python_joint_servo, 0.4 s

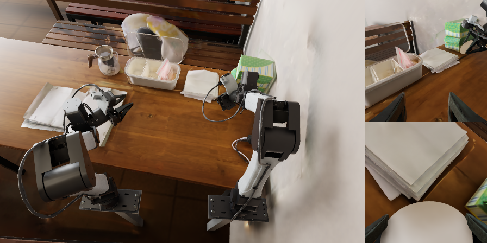R joints -2 107 61 -5 -20 -35, 462 -190 60, 62 32 -72, 59 -79 16, 76. L joints 25 78 20 45 68 16, 321 204 171, 72 -69 -8, -69 -71 -9, 44. Camera -148 -18 823, 52 1 -86, 6 -100 3
right.servo_j([-0.041, 1.859, 1.072, -0.085, -0.354, -0.616])
right.gripper.move(0.076)
left.servo_j([0.428, 1.355, 0.356, 0.791, 1.182, 0.283])
left.gripper.move(0.044)

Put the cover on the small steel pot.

right.servo_j([0.005, 1.808, 1.253, -0.412, -0.483, -0.323])
right.gripper.move(0.072)
left.gripper.move(0.045)
